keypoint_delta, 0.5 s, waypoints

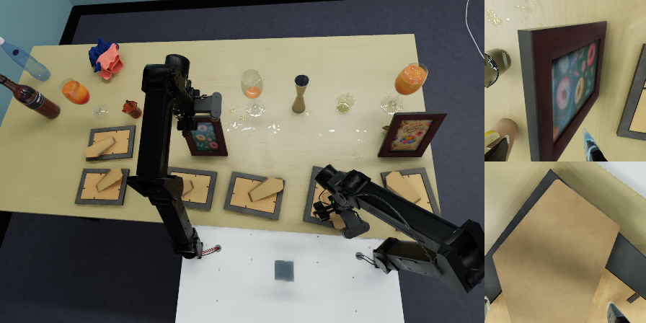R 183 917 155, 2 100 -4, -93 0 -37, 74. L -248 736 417, 1 99 14, -6 14 -99, 52. Camera 943, -12 93 33, 99 13 0

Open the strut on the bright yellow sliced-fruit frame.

R498504502504499506496500502 L500479492500501517500495507
